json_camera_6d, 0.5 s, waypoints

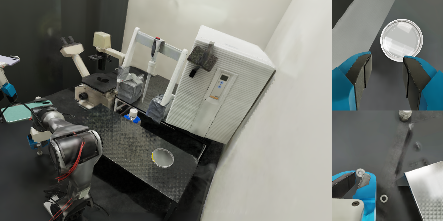R -552 150 817, -55 41 73, 72 -21 66, 16. L -798 -57 946, -27 59 77, 96 24 15, 44. Camera 782, 27 -79 -54
{"right": {"position": [-0.552, 0.150, 0.817], "rotation": [-0.424, -0.888, 0.176, 0.718, -0.212, 0.664], "gripper": 0.016}, "left": {"position": [-0.798, -0.057, 0.946], "rotation": [0.097, -0.774, 0.626, 0.959, 0.241, 0.148], "gripper": 0.044}}

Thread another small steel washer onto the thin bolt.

{"right": {"position": [-0.550, 0.154, 0.817], "rotation": [-0.495, -0.826, 0.270, 0.717, -0.212, 0.664], "gripper": 0.001}, "left": {"position": [-0.798, -0.057, 0.946], "rotation": [0.098, -0.774, 0.625, 0.959, 0.241, 0.149], "gripper": 0.044}}
